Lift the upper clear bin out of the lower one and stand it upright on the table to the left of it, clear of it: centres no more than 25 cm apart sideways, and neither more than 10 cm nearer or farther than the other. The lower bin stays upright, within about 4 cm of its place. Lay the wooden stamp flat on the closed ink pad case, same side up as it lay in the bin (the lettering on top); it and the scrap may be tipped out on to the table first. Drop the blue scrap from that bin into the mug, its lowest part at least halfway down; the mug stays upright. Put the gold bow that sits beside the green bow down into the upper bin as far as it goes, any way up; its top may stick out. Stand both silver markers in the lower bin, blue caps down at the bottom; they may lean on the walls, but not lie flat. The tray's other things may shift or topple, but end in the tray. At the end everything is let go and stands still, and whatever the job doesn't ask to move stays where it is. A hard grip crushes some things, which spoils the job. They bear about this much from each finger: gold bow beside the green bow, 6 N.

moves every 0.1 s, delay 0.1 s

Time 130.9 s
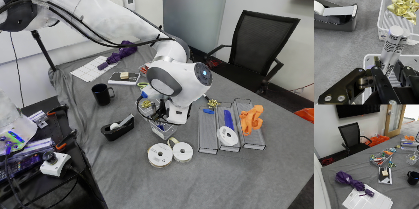C542 R493634382459584537570503571026e417519375

R509500506503501498490
R506501504
R504501502
R502501501
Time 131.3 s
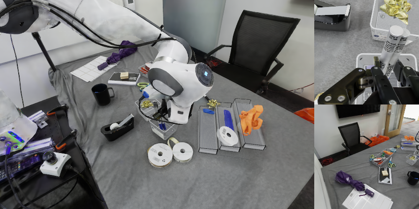C542 R495634384461583539571500570026e417520374

hold
hold
hold
hold
R499499500500500500515
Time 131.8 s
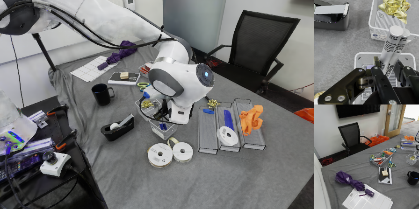C542 R495634384461583540571500570026e417520374

R499499500500500500515
R499499500500500500515
R499499500500500500508
hold
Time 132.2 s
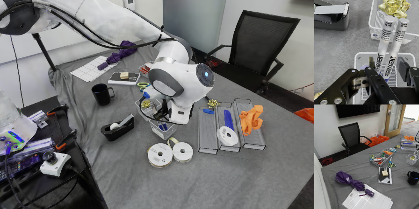C542 R495634384461583540571500570041e417520374

hold
hold
hold
hold
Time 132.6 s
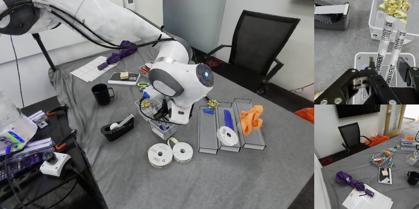C542 R495634384461583540571500570041e417520374

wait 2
R503492496
R506484493
R511472488
R514463483
R514453481
R513447479499500503500
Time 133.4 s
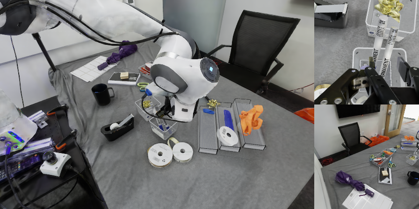C542 R499627382463583541571497570041e417520372

R510441482498500503500
R507436484496500504500
R504438487495500504500
R503441489495501504500
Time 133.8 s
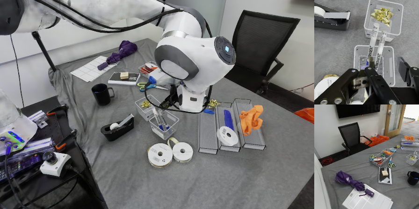C542 R504610378463583543571495571041e416518368

R500461491495501504500
R498480492495501504500
R495495493495501504500
R494502494495501504500
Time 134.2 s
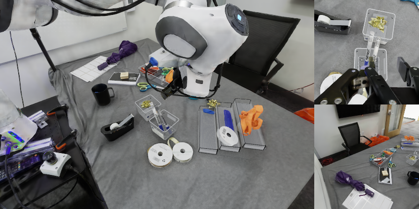C542 R505597377464583543571495570041e415516367

R494503494495501504500
R494503495496501504500
R495502496496501504500
R498502498497500502500
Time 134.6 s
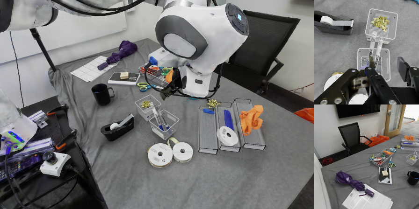C542 R504597376462583541571498570041e415516367

hold
hold
hold
hold
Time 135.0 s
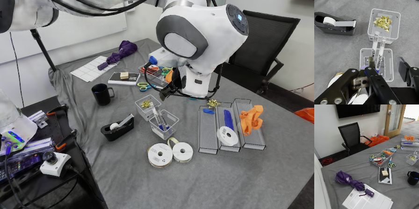C542 R504598375461583540571500570041e416517367

hold
hold
hold
hold
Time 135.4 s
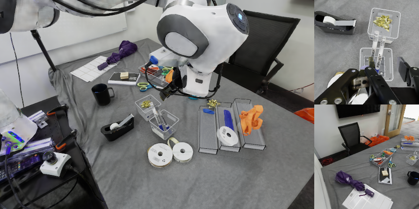C542 R504598375461583539571500570041e416517367

hold
hold
hold
hold
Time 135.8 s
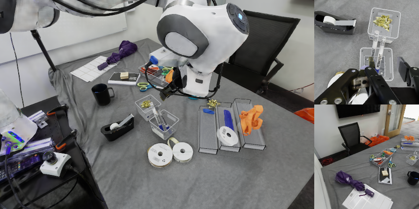C542 R504598375461583539571500570041e416517367

hold
hold
hold
hold
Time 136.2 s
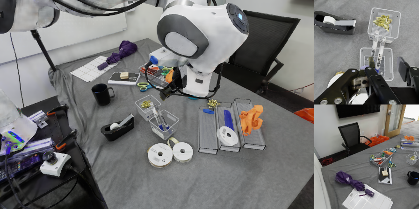C542 R504598375461583539571500570041e416517367

hold
hold
hold
hold
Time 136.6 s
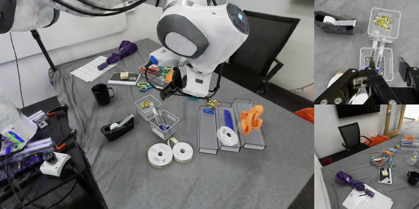C542 R504598375461583539571500570041e416517367

done
